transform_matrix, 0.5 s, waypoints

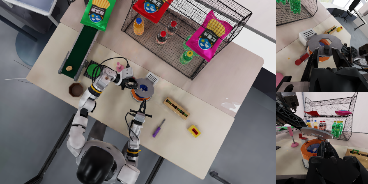R 335 -47 114, 98 20 2, 20 -98 1, 0. L 385 36 143, 20 -82 -54, -75 -48 45, 33. Camera 263 -42 1268, 8 4 -100, 47 -88 0
right matrix: -0.018 0.199 0.980 0.335 0.008 -0.980 0.199 -0.047 1.000 0.011 0.016 0.114; gripper: 0.000
left matrix: 0.627 -0.753 0.199 0.385 -0.315 -0.479 -0.819 0.036 0.712 0.451 -0.538 0.143; gripper: 0.033

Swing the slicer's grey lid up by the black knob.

right matrix: 0.005 0.191 0.982 0.358 0.001 -0.982 0.191 -0.046 1.000 0.000 -0.005 0.110
left matrix: 0.412 -0.775 0.478 0.376 -0.262 -0.604 -0.753 0.075 0.873 0.185 -0.452 0.160; gripper: 0.034
